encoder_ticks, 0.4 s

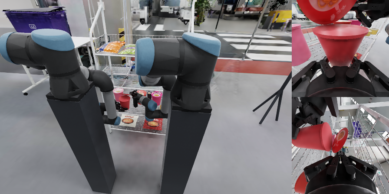R joints -171 35 43 -253 -49 -91, 572 140 -369, 64 76 -7, 7 3 100, 1. L joints -182 41 48 -237 -130 22, 543 208 -510, 63 -67 -41, -73 -68 0, 74. Camera -466 -144 323, 82 12 -57, 14 -99 0
101,2446,2534,-827,1489,1011,1,-23,2513,2593,-644,568,2297,74

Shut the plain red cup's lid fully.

110,2445,2558,-816,1480,989,0,-23,2513,2593,-644,568,2297,34
